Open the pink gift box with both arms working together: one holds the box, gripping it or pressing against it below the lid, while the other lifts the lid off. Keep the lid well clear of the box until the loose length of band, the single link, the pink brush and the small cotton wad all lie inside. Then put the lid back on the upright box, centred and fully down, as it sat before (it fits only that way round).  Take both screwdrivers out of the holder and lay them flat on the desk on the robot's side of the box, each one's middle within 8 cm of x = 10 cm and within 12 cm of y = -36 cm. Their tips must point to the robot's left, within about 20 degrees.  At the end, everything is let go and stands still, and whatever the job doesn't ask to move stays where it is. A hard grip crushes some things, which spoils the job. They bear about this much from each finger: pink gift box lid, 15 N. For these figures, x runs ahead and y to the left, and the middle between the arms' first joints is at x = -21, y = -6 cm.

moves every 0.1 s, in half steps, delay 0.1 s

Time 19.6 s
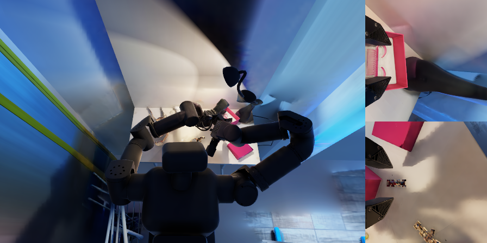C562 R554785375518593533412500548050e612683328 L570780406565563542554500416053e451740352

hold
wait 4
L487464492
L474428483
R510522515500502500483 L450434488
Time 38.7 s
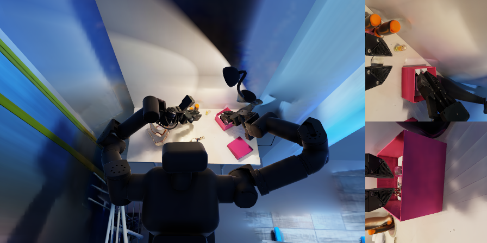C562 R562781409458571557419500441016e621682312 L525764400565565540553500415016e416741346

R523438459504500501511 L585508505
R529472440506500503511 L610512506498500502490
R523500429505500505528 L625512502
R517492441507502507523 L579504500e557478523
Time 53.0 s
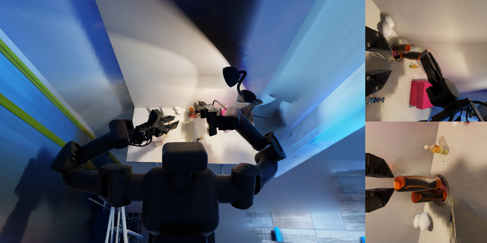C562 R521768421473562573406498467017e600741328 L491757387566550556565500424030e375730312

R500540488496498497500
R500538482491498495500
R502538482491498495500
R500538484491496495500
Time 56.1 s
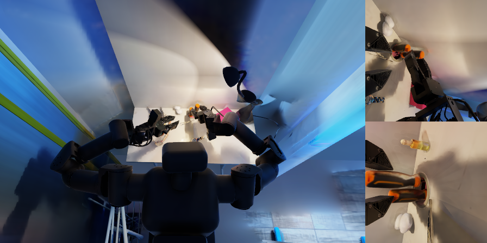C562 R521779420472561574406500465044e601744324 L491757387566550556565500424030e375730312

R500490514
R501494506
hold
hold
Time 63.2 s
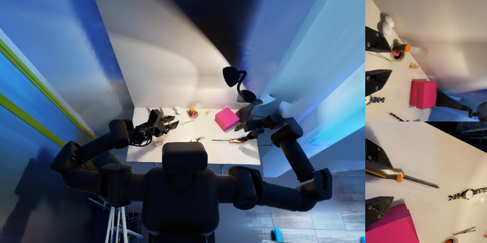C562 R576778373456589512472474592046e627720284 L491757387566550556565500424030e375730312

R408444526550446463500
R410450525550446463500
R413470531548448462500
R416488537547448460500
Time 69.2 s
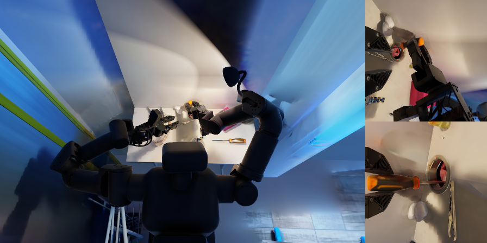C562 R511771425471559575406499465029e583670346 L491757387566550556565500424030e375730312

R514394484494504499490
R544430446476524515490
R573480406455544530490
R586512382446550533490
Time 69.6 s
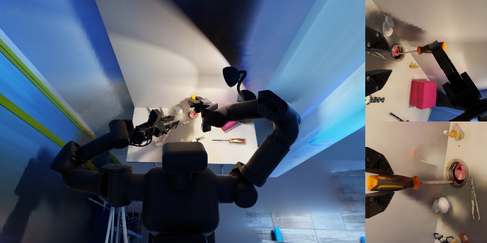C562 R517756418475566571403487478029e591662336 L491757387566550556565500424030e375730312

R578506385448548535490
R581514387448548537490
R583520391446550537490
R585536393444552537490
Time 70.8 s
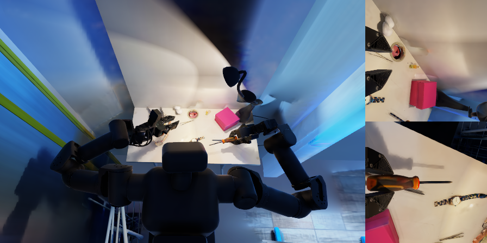C562 R571779364453588510480478596029e623730275 L491757387566550556565500424030e375730312

R557566440461534527490
R529552458476520517490e497494476
R509542475487508510490e505484489
R498538480492498503490
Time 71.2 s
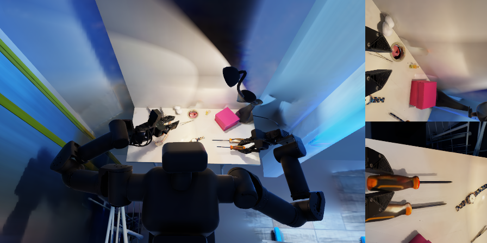C562 R582790355441580505505498600029e619734267 L491757387566550556565500424030e375730312

R492540485
R488526485498496502518
R488512487498496502518
R488506487498496502514
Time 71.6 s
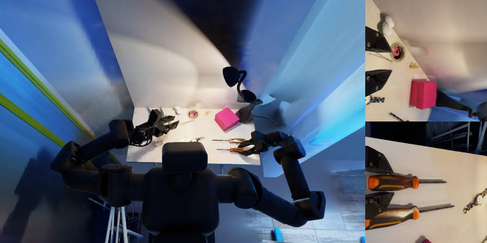C562 R583794355441580504505499600036e620734267 L491757387566550556565500424030e375730312

R488506487498496502506
R489506489
R489506489
R491504491
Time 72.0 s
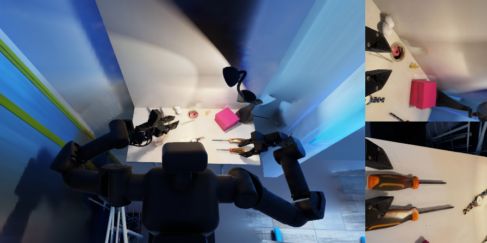C562 R582795354440580503504499600046e620734267 L491757387566550556565500424030e375730312

R495502495
R496500497
hold
hold
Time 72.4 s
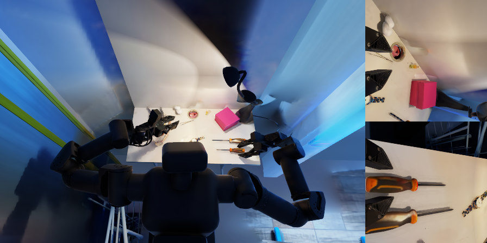C562 R581795354440580503503499600046e620733266 L491757387566550556565500424030e375730312

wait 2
R504474500
R510448499
R517418504
R519400504e516466498
R517412506e516460500
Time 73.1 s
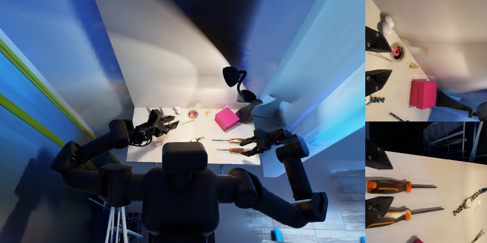C562 R583780353439579502503500600046e621731266 L491757387566550556565500424030e375730312

R517432504
R510466501
R504488503
hold
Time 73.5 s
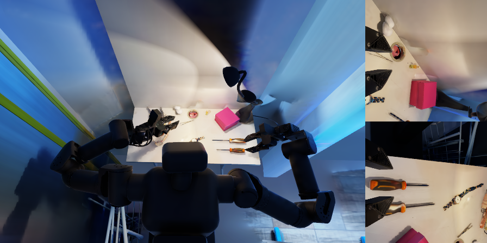C562 R585772353440580502503500600046e622727266 L491757387566550556565500424030e375730312

hold
hold
hold
hold
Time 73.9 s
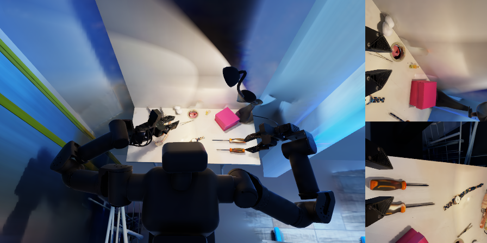C562 R585772353440580502503499600046e622727266 L491757387566550556565500424030e375730312

hold
hold
hold
hold
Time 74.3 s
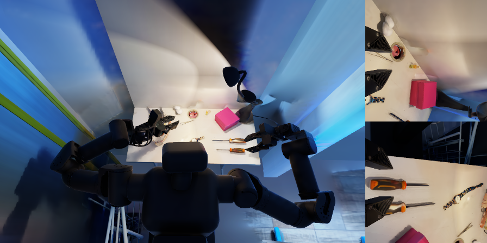C562 R585771353440580502503499600046e622727266 L491757387566550556565500424030e375730312

hold
hold
hold
hold
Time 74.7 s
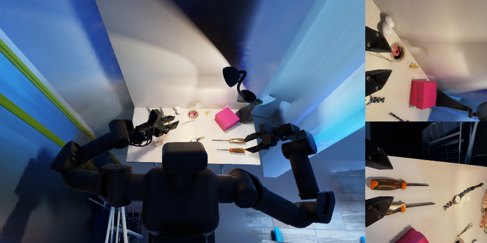C562 R585771353440580502503499600046e622727266 L491757387566550556565500424030e375730312

done
